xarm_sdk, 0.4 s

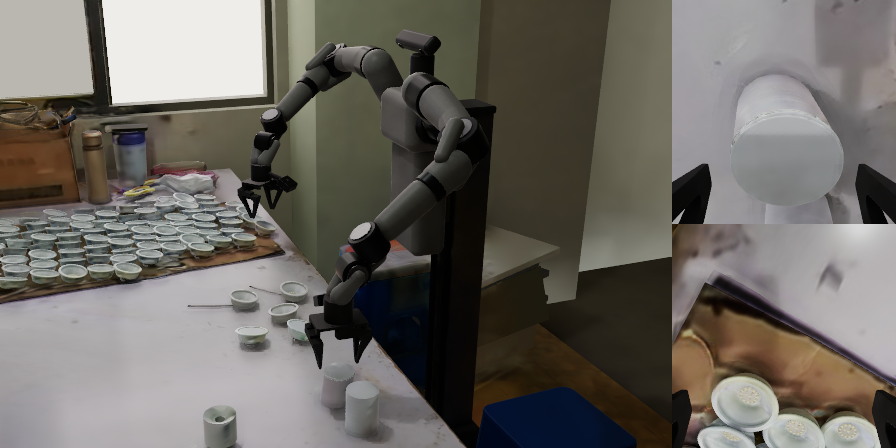R 329 -275 154, 0 0 -100, 79 61 0, 90. L 382 470 89, 1 0 -100, -100 6 -1, 72. Camera 845 1693 849, -33 -88 -34, -94 35 0
right.set_servo_cartesian([329.3, -275.1, 153.9, 179.8, 0.2, 127.8])
right.set_gripper_position(849)
left.set_servo_cartesian([382.1, 469.6, 88.7, -179.7, 0.1, -93.4])
left.set_gripper_position(684)

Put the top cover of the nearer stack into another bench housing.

right.set_servo_cartesian([329.1, -275.1, 153.9, 179.8, 0.2, 127.8])
right.set_gripper_position(850)
left.set_servo_cartesian([380.4, 471.3, 79.7, -179.9, -0.2, -93.1])
left.set_gripper_position(693)
